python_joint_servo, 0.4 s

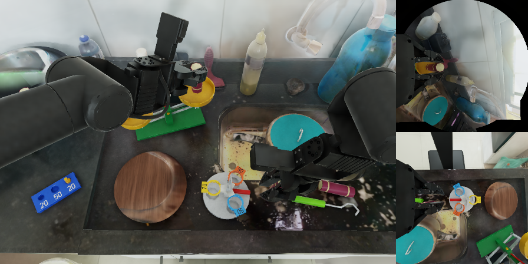R joints -108 -35 97 -123 -107 69 -7, 322 -14 87, 3 25 -97, 100 -10 0, 23. L joints 45 125 44 -111 115 15 14, 599 159 225, 72 -42 -55, -50 -86 0, 32. Camera 140 162 691, 50 -1 -87, -1 -100 0
right.servo_j([-1.884, -0.616, 1.700, -2.143, -1.864, 1.196, -0.129])
right.gripper.move(0.023)
left.servo_j([0.790, 2.188, 0.768, -1.942, 2.003, 0.266, 0.236])
left.gripper.move(0.032)

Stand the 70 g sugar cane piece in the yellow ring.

right.gripper.move(0.024)
left.servo_j([0.675, 1.792, 0.656, -2.263, 1.661, 0.332, 0.051])
left.gripper.move(0.000)
